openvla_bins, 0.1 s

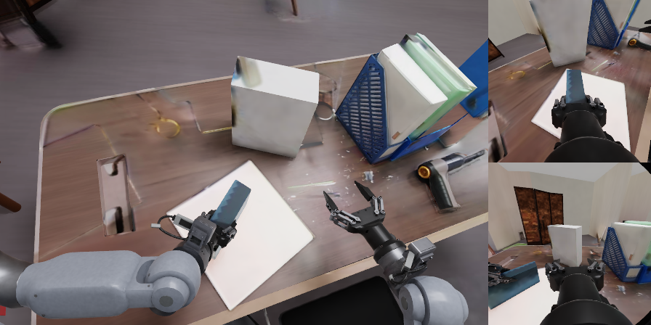R 240 63 709, -34 -68 65, 94 -26 23, 90. L -52 149 780, 26 -20 94, 88 46 -15, 55. Camera 853, 11 -47 -87

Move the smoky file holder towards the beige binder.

128 128 128 128 128 128 255 128 128 128 128 128 128 40
